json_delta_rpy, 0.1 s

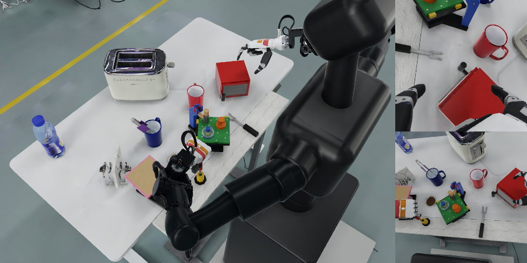R 404 -278 199, 19 64 -74, 97 1 26, 81, tips -15 80 203, -18 183 213, -23 117 143, -43 121 142, -62 127 142. L 290 167 122, 2 -4 -100, 13 -99 4, 17, tips 1 127 182, 6 170 183, 14 135 130, 34 139 128, 53 146 128. Camera -84 644 1135, 37 -46 -81, -78 -63 0

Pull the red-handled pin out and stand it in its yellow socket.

{"right": {"grip": 0.81}, "left": {"position": {"x": 0.7, "y": -0.1, "z": -2.1}, "grip": 0.00}}
